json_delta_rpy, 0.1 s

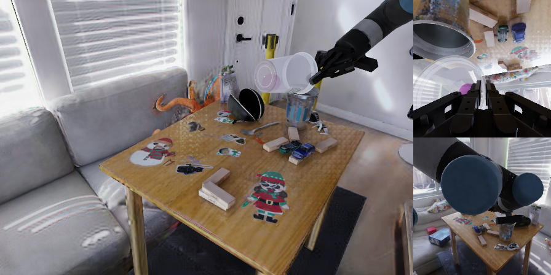R 503 -172 182, 46 69 -56, -83 56 2, 7. Camera 336 594 431, 48 -71 -52, -83 -56 0

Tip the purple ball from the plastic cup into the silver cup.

{"arm": {"position": {"x": -0.3, "y": -0.6, "z": 0.4}, "rotation": {"roll": 0.2, "pitch": -0.1, "yaw": 0.0}, "grip": 0.00}}
